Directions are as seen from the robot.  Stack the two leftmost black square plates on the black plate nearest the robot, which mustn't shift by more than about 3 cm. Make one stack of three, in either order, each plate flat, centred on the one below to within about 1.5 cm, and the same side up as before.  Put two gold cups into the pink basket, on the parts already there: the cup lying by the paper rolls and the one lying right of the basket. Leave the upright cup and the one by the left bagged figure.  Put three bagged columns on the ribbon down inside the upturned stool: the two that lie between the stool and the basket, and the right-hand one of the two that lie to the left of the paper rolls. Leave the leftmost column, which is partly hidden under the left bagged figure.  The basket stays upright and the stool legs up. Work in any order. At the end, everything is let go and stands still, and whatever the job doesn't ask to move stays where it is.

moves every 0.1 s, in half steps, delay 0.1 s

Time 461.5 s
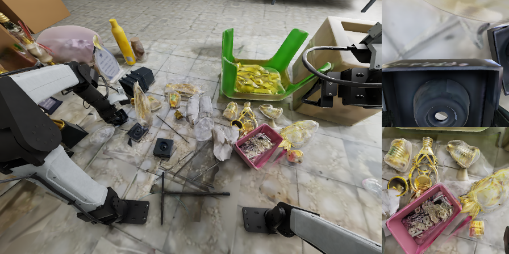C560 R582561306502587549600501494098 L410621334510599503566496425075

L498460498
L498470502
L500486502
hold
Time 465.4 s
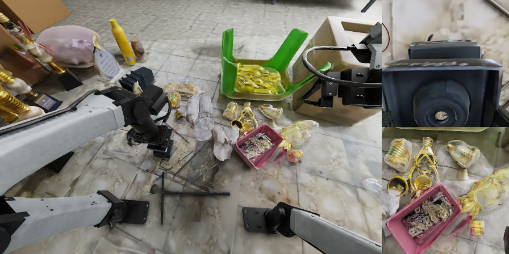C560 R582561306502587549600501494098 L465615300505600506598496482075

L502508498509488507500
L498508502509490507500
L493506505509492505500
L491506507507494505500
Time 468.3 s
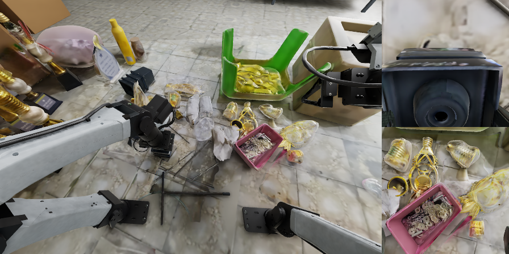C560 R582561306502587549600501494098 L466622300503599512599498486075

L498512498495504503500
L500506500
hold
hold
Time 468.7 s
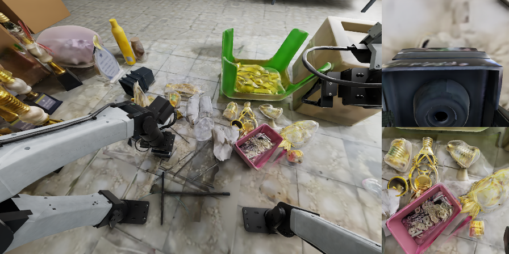C560 R582561306502587549600501494098 L466624300502600510599499485075

hold
hold
L500500498498500500523
L500500498498500500523
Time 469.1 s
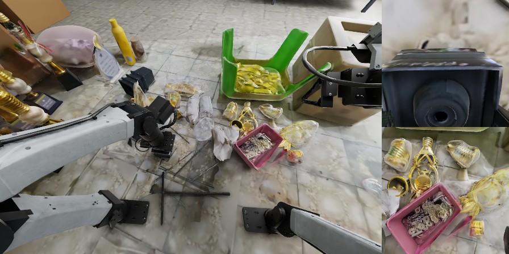C560 R582561306502587549600501494098 L466624300502599510599499484079

L500500500500498500515
hold
hold
hold
R514526490494500499476 L500476498
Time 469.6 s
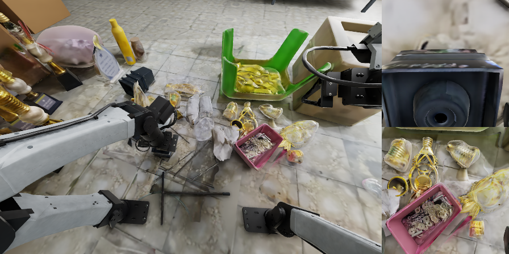C560 R582561306502587549600501494098 L466624300502600510599499484097

R525552480486500500476 L500454498
R523550481486498500486 L500454498
R528550478486498498500 L501444504500502498500
R530552478486496498500 L501444504
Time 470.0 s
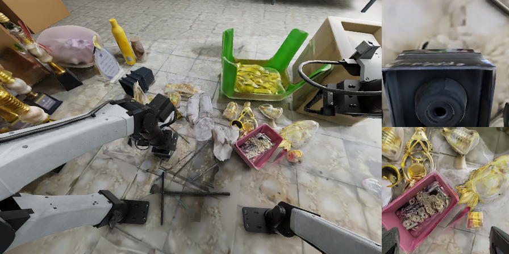C560 R585568304502591542600501492074 L467621301502600510599499484097

R537570471480496499500 L501438508500506498500
R528550478486496498500 L501450504
R527552480484494500500 L500462510498514500500
R531560481480494499500 L501470518496522499500
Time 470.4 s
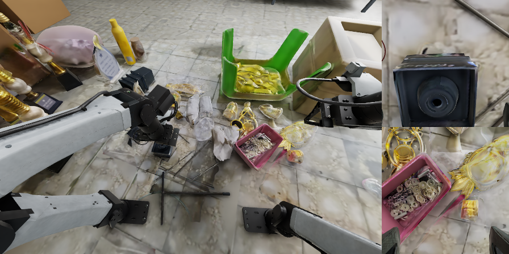C560 R589577299502594533600501492074 L468615303503599511598499482097

R541578472471496502500 L505470531498528500500
R532564479476496500500 L504478525496524499500
R534566477474494500500 L505484523496526499494
R537568473474494498500 L506484525494530499494
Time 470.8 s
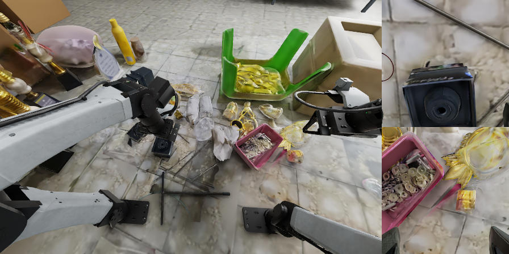C560 R594586296499597522600502493074 L469612308504599512596500471096

R544582464468496499500 L511482536496534497488
R535566469472496498500 L510484526496526497488
R535564469474496498500 L511482534497532495488
R537568467474496498500 L515480545497540495488
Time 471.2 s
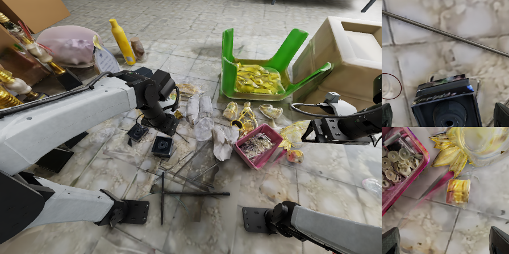C560 R599596293498599510600502494074 L470611314505599512591501459080

R531558468476498498500 L512482540497532495489
R520540477482498499500 L516484543497538495494
R510518485490496498500 L515482545495544495500
R506510485492498499500 L521478560497550495500
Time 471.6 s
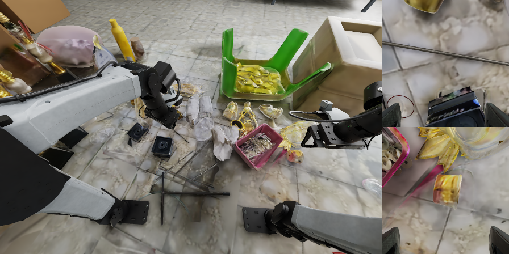C560 R603603291499600504600501494074 L472610322507599511583500445068

R502510484492498499500 L520478564497552493500
R502510484490498500500 L513484534495540495500
R502510486492500501500 L512486528495538495500
R500506488494500501500 L511486522494536497500
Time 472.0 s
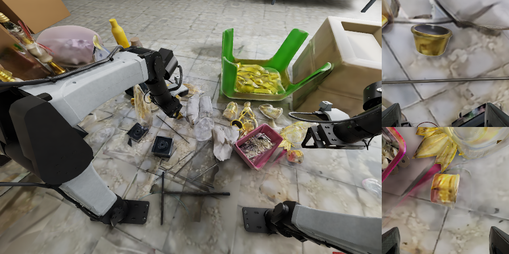C560 R603603291500600503600500495074 L475607333510599511570501428068

R498506490 L511486530497536495500
R497504493 L507490519495526495500
R497502495 L504492513493522495500
R496500497 L505492509493520495500
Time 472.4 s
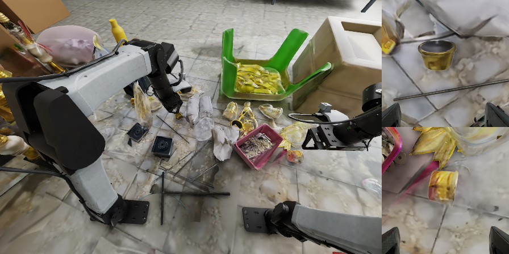C560 R604604290501600501600499495074 L477606339512599511559502419068

R496500497 L506492511495518495500
R496500497 L507492509495518495500
R496500497 L505494509495516495500
R496500497 L505494509495514495500
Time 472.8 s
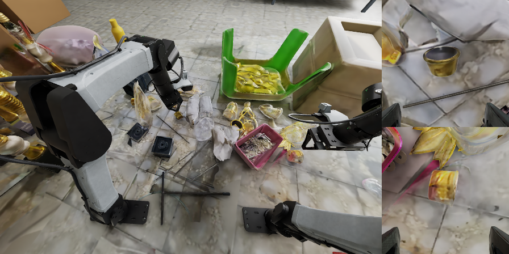C560 R604604290500600501600500495074 L478605342513599510552502414068

L505494507493514495500
L504494503493510495500
L502496498493508495500
L499498492492504497500
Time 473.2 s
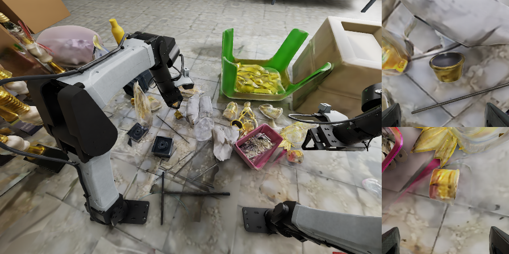C560 R603604290500600500600500495074 L479605344514599510547503412068

L499498492492502497500
L501496494493502495500
L501496494493502495500
L501498496495502495500
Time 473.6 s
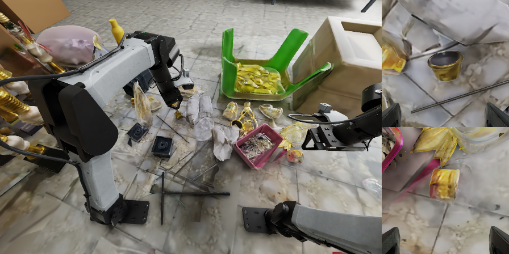C560 R603604290500600500600500495074 L478605344514599509546501411068

L499500494
L501500496
hold
hold
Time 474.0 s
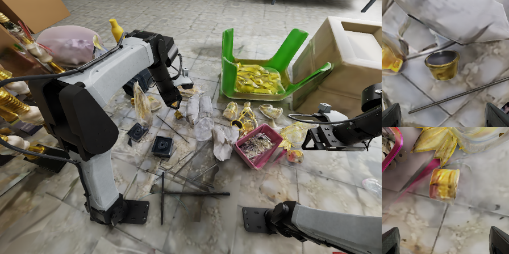C560 R603604290500600500600500495074 L478605343516598507545499411068

hold
hold
L502526502502488500500
L504550503502480498500
L505574505503470496500
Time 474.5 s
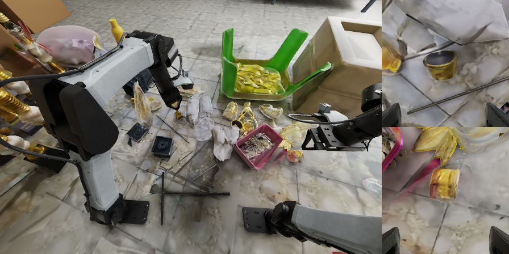C560 R603604289500600500600500495074 L478607343516599505546497411068

L510574512509464493500
L515556523515472492500
L518544527519480493500
L519534531521488493500
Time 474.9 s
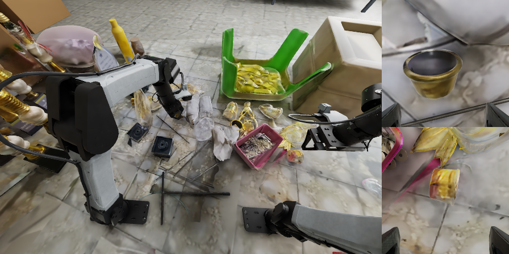C560 R603604289500600500600500495074 L477622341515599502557493418068

L518538527517492495500
L517532523515494496500
L515528519512496498500
L512528512508496499500
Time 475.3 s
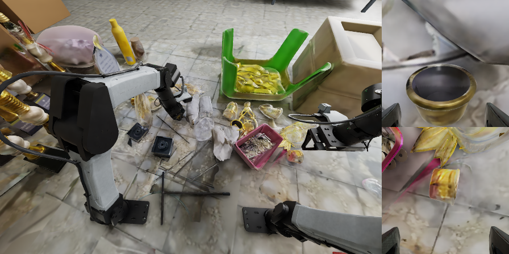C560 R603604289500600500600500495074 L478627343517598507559496420068

L511530506506498501500
L510526502504498501495
L508520501504498501495
L508514501504498501494
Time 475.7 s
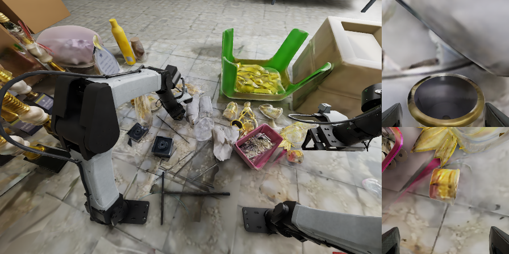C560 R603604289500600500600500495074 L479629344517598509559497420064

L508512499504498501494
L506512499502498502494
L507514497502498502494
L504510499502498502494
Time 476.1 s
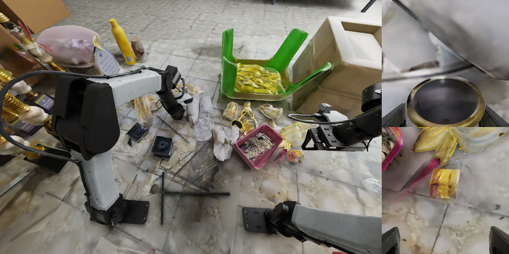C560 R603604289500600500600500495074 L480630344518598510559497420056

L502508500502498502494
L497502504502498502494
L497500504502498502494
L498502502502498502495
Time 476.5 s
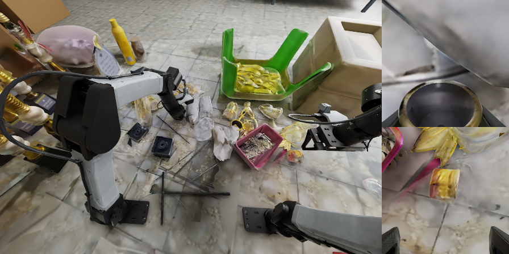C560 R603604289500600500600500495074 L480631344517598510560498420050

L498500500500500502495
L496480497500500500507
L496458497
L495426495
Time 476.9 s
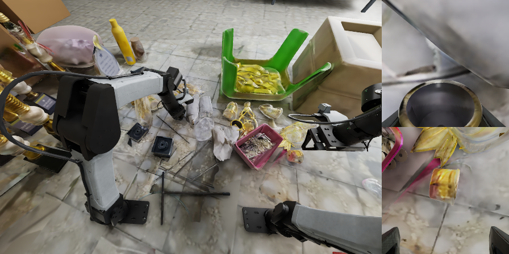C560 R603604289500600500600500495074 L480631344517598510560498420050

L494396497
L494382499
L491380493
L488404488
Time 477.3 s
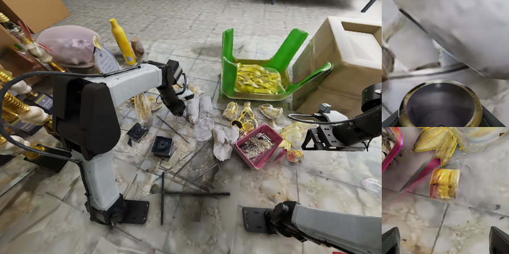C560 R603604289500600500600500495074 L481623346517598510561498420050

L488426484
L490440486
L491444493
L492444497507500497500
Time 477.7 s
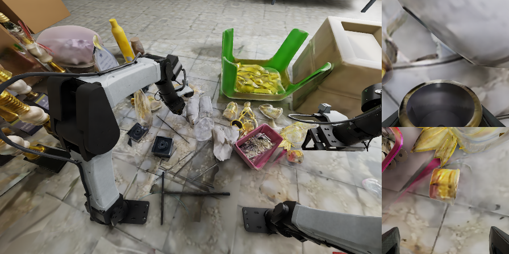C560 R603604289500600500600500495074 L480619344516598508561497420050

L494444499509500497500
L498448500509502497500
L500462502507502497500
L498484502
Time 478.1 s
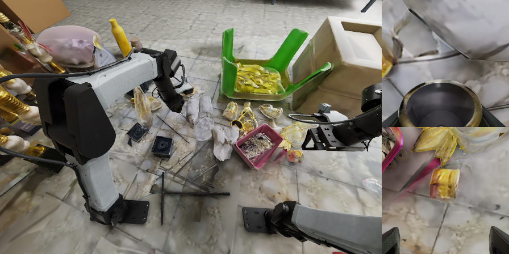C560 R603604289500600500600500495074 L480613344517598511561499420050

L498506498
L498512498
L498510500
L498510500
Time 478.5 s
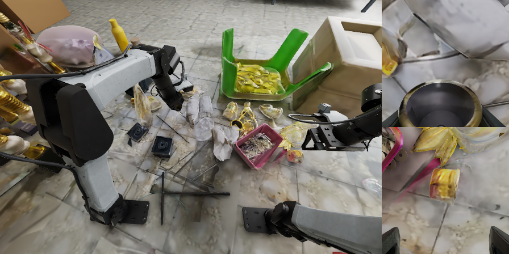C560 R603604289500600500600500495074 L480611344517598512560499420050

L498510500
L498510500
L500510500
L500510500
L500510498
L500510498
R500498498502516502500 L523496483
R500498498504532503500 L545482471498500498500
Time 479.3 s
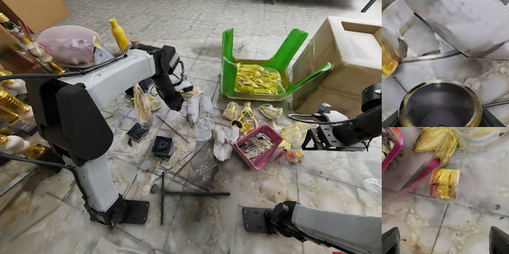C560 R603604289500600500600500495074 L480611344517598512560499420050

R501500496504542503500 L563470457
R501500496506544503500 L579460446499498494500
R501496496508544503500 L580450444501496494500
R502494500508534501500 L552448464503494492500
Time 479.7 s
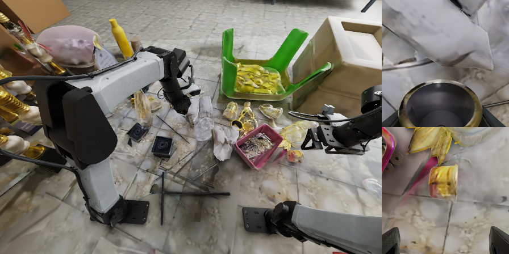C560 R603605288499600499598501479074 L488611338517598509558497418050

R503490505510534502500 L552444466505492493500
R503490505510534500500 L560440465507492491500
R503490505512538500500 L574438457508492489500
R503490505510530500500 L562442463507496491500
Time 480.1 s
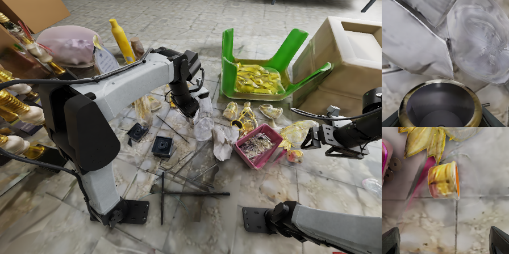C560 R603605288497600500593503464074 L497609332518598507558495419050

R505490507512532500500 L560448463507494491500
R505490507512534500500 L562452463507492491500
R505490505512538498500 L572454457508492489500
R505490507512530498500 L560454467509494491500
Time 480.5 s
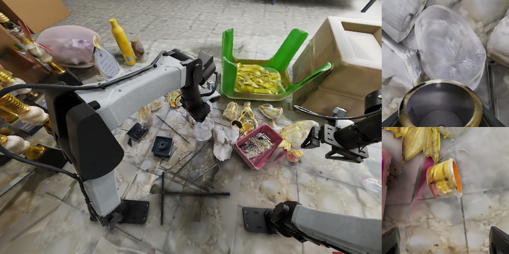C560 R603605287496600501587504451074 L506608325520598507558494419050

R507490509512532498500 L564458467510494489500
R507490509512534498500 L565462470512492490500
R507490507512538498500 L577466463510492487500
R507490507512530498500 L565468474510494489500
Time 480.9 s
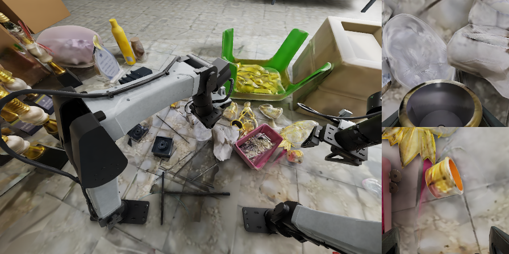C560 R603605287496600503579505440074 L515607317521598506558492419050

R509490507512532498500 L571470475510494487500
R509490509512534498500 L574474477510492487500
R509490507512538498500 L585482473510490487500
R509490509512530498500 L572488479510492489500
